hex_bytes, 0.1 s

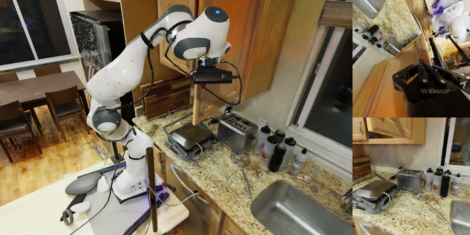R 118 354 799, 2 85 52, -100 2 0, 0. Camera 1060, 0 55 84, 100 0 0

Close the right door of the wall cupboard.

7BB85583180F7FE81CFEF
